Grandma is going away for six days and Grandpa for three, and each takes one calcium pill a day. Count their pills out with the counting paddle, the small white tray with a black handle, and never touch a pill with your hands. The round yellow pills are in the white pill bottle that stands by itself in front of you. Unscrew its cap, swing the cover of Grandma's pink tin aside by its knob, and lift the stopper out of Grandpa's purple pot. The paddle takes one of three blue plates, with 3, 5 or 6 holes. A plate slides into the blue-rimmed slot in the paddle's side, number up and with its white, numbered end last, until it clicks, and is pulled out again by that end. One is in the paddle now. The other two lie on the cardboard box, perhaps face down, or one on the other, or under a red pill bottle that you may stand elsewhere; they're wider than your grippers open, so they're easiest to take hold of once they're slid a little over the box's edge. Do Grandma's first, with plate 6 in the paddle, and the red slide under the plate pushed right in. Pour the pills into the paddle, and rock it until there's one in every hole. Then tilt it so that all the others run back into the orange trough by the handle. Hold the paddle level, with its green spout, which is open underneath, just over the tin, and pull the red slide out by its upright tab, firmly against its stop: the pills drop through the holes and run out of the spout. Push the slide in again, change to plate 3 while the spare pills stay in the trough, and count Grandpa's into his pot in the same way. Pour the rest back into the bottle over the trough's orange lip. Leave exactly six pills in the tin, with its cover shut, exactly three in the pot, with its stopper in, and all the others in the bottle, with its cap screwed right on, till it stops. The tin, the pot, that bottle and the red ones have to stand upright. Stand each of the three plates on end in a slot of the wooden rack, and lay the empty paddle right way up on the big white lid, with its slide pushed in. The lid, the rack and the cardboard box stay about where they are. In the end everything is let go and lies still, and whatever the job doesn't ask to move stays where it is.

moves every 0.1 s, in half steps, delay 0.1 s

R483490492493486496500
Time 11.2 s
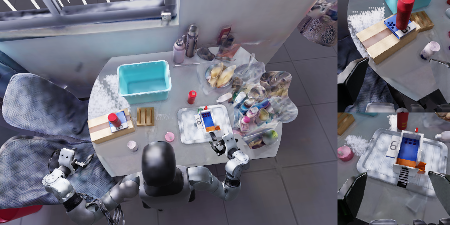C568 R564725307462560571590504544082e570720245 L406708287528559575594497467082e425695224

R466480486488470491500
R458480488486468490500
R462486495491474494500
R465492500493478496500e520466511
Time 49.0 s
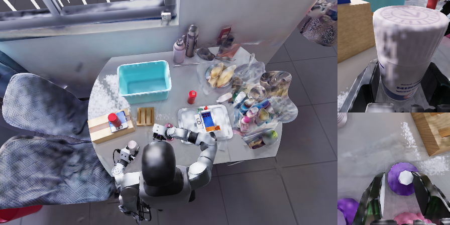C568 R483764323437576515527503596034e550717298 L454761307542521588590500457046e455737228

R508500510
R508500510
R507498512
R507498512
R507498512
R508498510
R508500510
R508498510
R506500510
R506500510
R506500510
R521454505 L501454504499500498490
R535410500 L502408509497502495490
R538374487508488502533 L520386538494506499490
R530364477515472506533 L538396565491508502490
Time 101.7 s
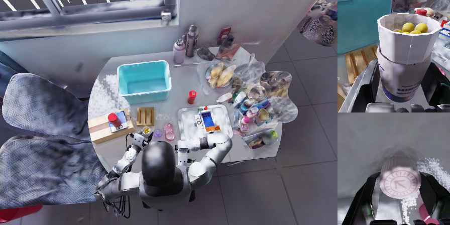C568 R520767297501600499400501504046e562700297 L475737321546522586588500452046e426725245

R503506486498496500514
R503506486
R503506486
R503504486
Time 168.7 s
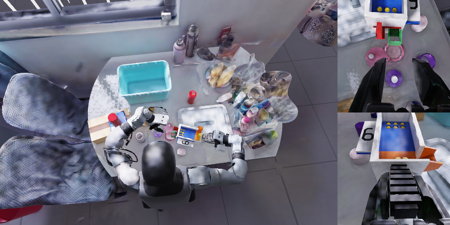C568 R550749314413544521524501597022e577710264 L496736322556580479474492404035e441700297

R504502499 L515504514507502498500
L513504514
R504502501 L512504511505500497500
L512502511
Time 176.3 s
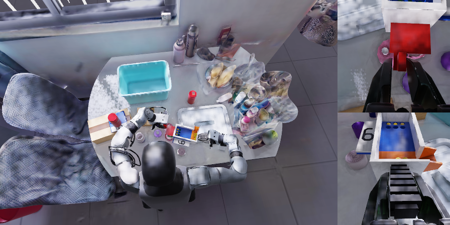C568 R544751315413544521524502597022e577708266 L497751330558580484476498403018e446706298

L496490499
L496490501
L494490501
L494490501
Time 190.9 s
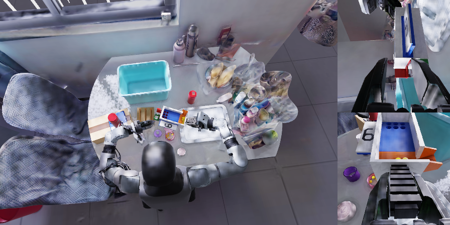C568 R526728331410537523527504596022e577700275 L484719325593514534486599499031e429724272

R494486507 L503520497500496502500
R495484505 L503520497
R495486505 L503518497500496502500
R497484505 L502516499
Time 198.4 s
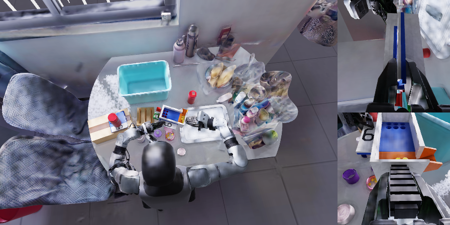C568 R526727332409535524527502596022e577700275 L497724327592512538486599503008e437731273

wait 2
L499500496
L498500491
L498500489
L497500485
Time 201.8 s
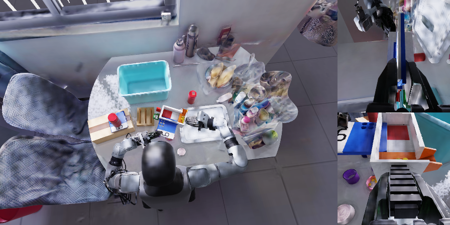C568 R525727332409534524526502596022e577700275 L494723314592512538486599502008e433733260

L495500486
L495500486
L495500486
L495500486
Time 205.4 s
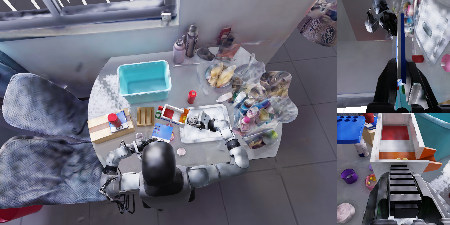C568 R528727332411536529532502595022e578698273 L487721304592507539493600499008e429730249

R506494501501508502490 L479482495495498488493
R515494499501508502490 L481484495495498488493
R523494499501508502490 L478484497493496486493
R532496497502510500490 L474484496490496483493
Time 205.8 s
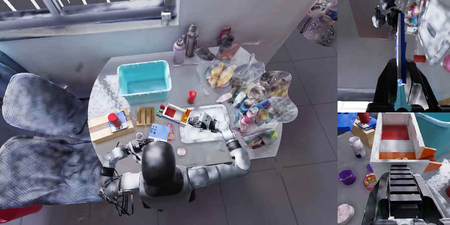C568 R530727331413535534537503593022e578696271 L483718303592502539500600495008e428728246

R533492500504510501490 L472482497490496483493
R533492498504510501490 L472482497489496485493
R522494501501508502490 L482486500494496490493
R519496496 L485490501494496490493
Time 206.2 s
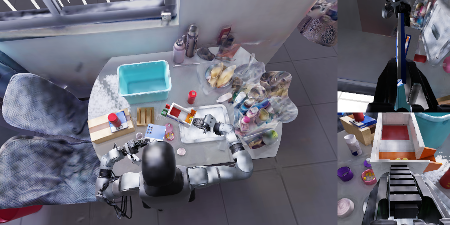C568 R536727330415536539543502590022e579694268 L479716302591497542509599489008e427726244

R522500493 L485490503494496490493
R530504487 L483492504491494487493
R531504489 L483490504491494487493
R531504489 L483492504489494487493
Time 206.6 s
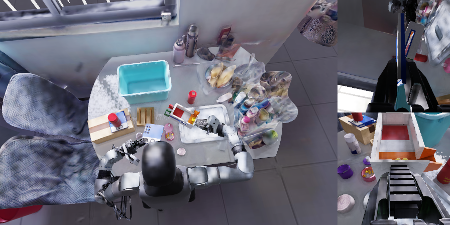C568 R540727329415535540544503590022e579693267 L477714302590493544515598485008e426725242

R531504489 L483492504490494489493
R520504493 L477490509483490484493
R511502497 L472488514477486478493
L476490515480488481493
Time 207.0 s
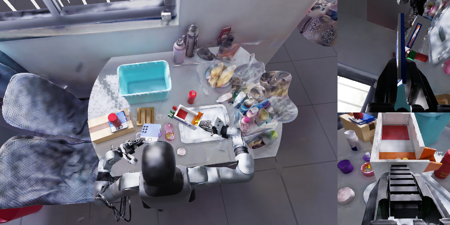C568 R544727328416535541544502590022e580693266 L473713303587489549524594477008e426723240

R502502499 L479490518479488478493
R502504499 L478492521475484475493
R502504499 L484496517480488483493
R502504499 L487500519478488482493
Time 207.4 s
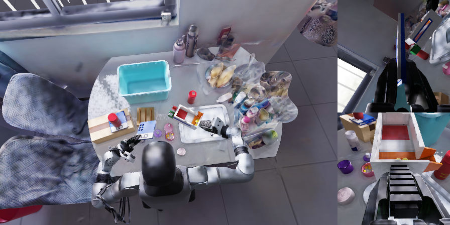C568 R544727327415535541544501590022e580693266 L469711306580485558539586468008e426721238

R502504499 L488502526474484479493
R502504499 L491504520479488485493
R502502499 L493506521479486485493
L494506525475484484493
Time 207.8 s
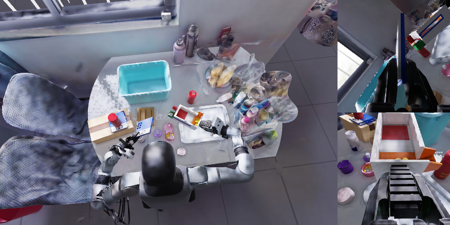C568 R544727327415535541544501590022e580693266 L467711310574485566551577461008e425720236

L495506521477486484493
L496508524477486486493
L496510526475484484493
L498510524476486488493
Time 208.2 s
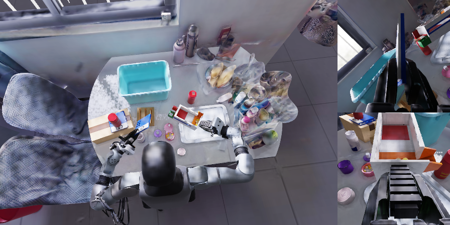C568 R544728327415535541544502590022e580693265 L466712314566487574562566457008e425719236

L498512524476486488493
L500512527477484486493
L500512525479486487493
L502516525478484488493
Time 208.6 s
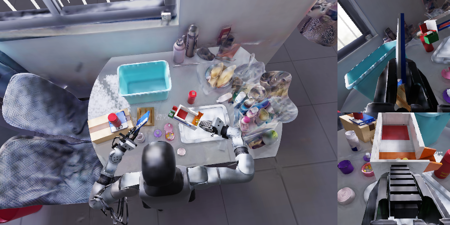C568 R544728327415534541544502590022e580693265 L465713319557493582571553455008e424719238

L502516527476482488493
L502516525476484488493
L502518525476484490493
L502520527476482490493
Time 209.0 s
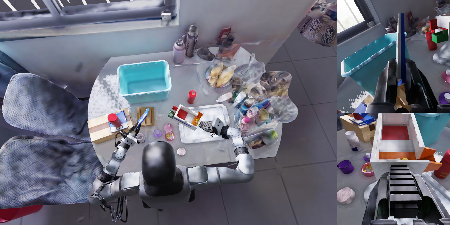C568 R544728327415534541544502590022e580693265 L465715324548499588580541457008e423719242

L502520525476482490493
L502524525476482490493
L502524527474482489493
L502522525476482490493
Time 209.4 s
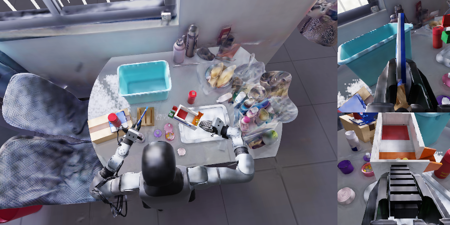C568 R544728327415534541544502590022e580693265 L465717329538508592587529461008e422720249

L500526525475480492493
L500526525475480492493e506504553
L500524525477480492493e508502551
L498528524475478492493
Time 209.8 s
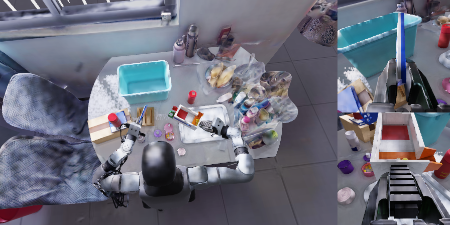C568 R544728327415534541544502590022e580693265 L466720334529519594593519468008e424722258

L498528526475476492493
L498524524477478492493
L496526524477478494493
L496522524479478495493
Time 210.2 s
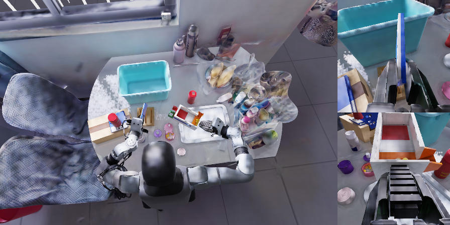C568 R544728327415534541544502590022e580693265 L467724338518530594597509479008e427724268

L496520524481478495493
L496514517488484497493
L494512515490484498493
L494508517490484498493
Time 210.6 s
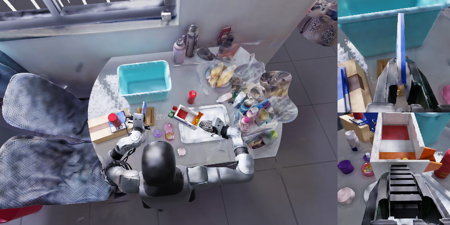C568 R544728327415534541544502590022e580693265 L466727342508540591599504489008e431725274

L497506520488484497493
L496508517490484498493
L497506514492488498493
L498504510498492500493
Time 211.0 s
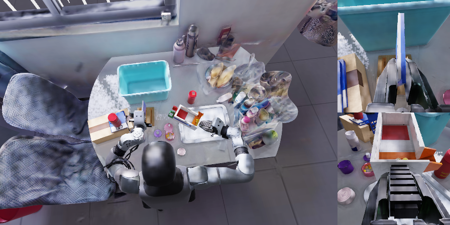C568 R544728327415534541544502590022e580693265 L466730344501547588600502498008e434725278

L498502508500494500493
L500502508
L498502510
L496500509
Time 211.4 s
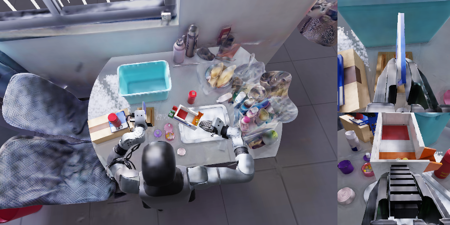C568 R544728327415534541544502590022e580693265 L466732344499550587600501500008e435726279

L498500508504496501493
L498498508
L498498508
L496500509
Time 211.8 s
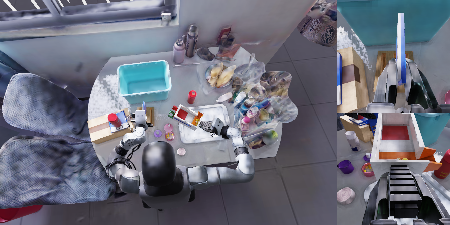C568 R544728327415534541544502590022e580693265 L466733344498550586600501501008e436727279

L498500508504496501493
L498500508
L498498508
L496500509504496501493
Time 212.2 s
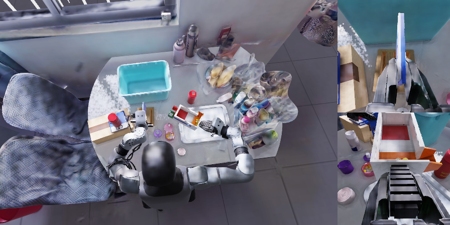C568 R544728327415534541544502590022e580693265 L466735345497551586600501503008e436727278

L498498510
L498496508
L499492506
L501490506
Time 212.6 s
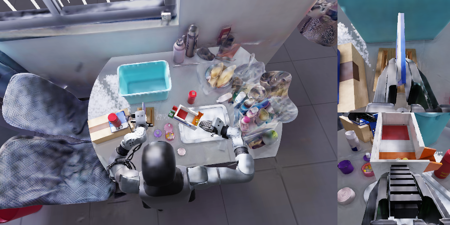C568 R544728327415534541544502590022e580693265 L466736345496551586600501504008e436728278

L501490506
L501490506
L498488508
L498490508
L498490508
L498490508
L499488506
L499488506
L501490506
L501490506
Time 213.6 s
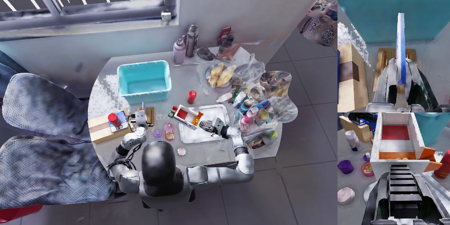C568 R544728327415534541544502590022e580693265 L466736345496551586600501504008e437728278

L501490506
L499490504
L499490504
L501490504
L501490506
L501490506
L501492504
L499492504
L499490504
L501490504
L501492504
L501492504
L501492504
L499492504
L499490504
L501492504
L501492504
L501492504
L499494504
L499494504
L500494502
L499494504
L499494504
L500494502
L500494502
L500494502
L500494502
L501494502
L499494504
L499496504
L500496502
L499494504
L500496502
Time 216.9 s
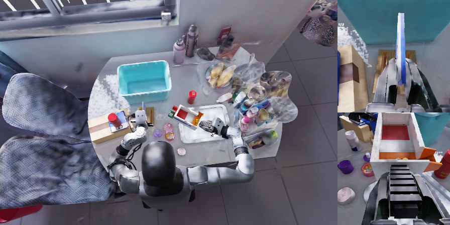C568 R544728327415534541544502590022e580693265 L466736345496550587600501504008e437728278

L500496502
L500496502
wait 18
L500506500
L500510502
L500516502
L500520500
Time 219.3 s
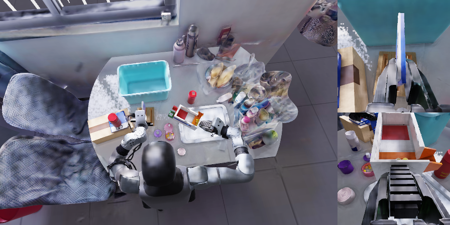C568 R544728327415534541544502590022e580693265 L465735346495549587600501505008e437728278

L500520498
L502518499
L502518499
L503520497
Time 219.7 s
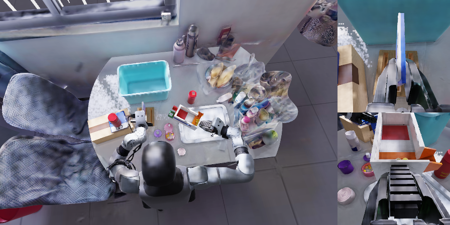C568 R544728327415534541544502590022e580693265 L465738346495549587600501505008e437729277

L503520497
L504518499
L504514499
L503510497
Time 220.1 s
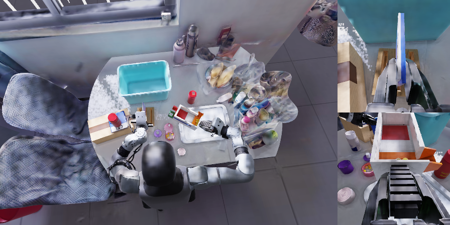C568 R544728327415534541544502590022e580693265 L465740346495549587600501505008e437730276

L501510496
L503508497
L503508497
L501508496
L503508497
L503508497
L500506498
L503506497
L503506497
L503506497
L503506497
L503506497
L502506499
L502506499
hold
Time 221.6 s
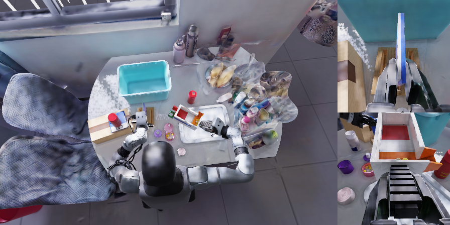C568 R544728327415534541544502590022e580693265 L466740346495549587600501504008e437730276

L499504494
L500504490
L502506492496502499493
L500506500492502498493
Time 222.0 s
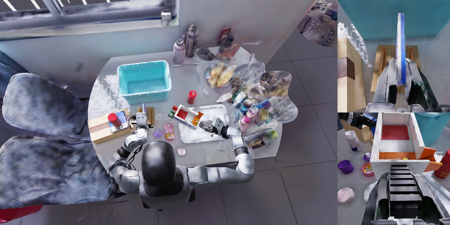C568 R544728327415534541544502590022e580693265 L466741345496550587600501504008e437730275

L499510504486500499493
L498512508484500498493
L498516508486500499493
L499516506490500500493
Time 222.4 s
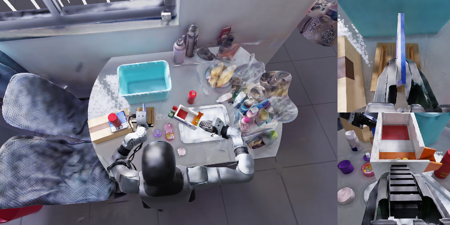C568 R544728327415534541544502590022e580693265 L466743346496555583600501504008e437729277

L499514504492500498493
L501512504494500499493
L501512504494500499493
L501514506494500501493
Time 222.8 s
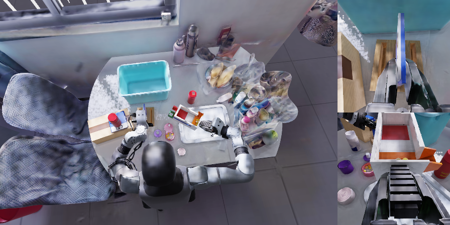C568 R544728327415534541544502590022e580693265 L465745347496559581600501504008e438729278

L501508504
L501504502
hold
hold
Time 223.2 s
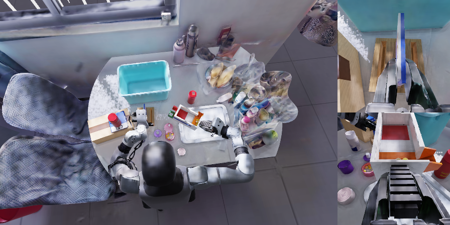C568 R544728327415534541544502590022e580693265 L465746347496560580600501504008e438729279

L500500500498502500519
L500502500498502500519
L500502500498502500514
hold
hold
